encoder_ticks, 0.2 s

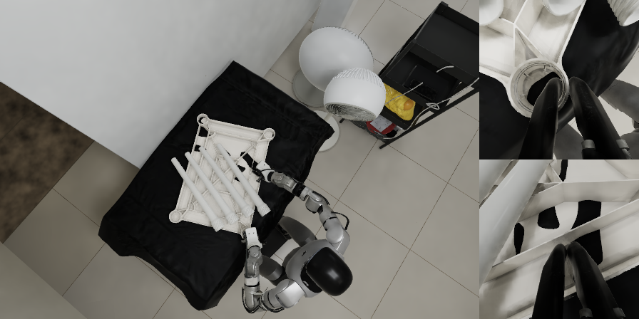R joints -52 -28 38 51 57 25 2, 447 -136 32, 75 23 -63, 19 -97 -12, 0. L joints -12 42 -23 -31 -69 66 25, 237 78 33, 46 -38 -80, -54 -84 10, 5. Camera 279 118 1455, 18 -16 -97, -68 -73 0
1462,1731,2486,2629,2692,2331,2071,0,1911,2523,1782,1694,1262,2803,2330,5

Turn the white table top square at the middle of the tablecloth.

1505,1713,2471,2554,2727,2406,1953,0,1875,2615,1813,1764,1329,2753,2197,0
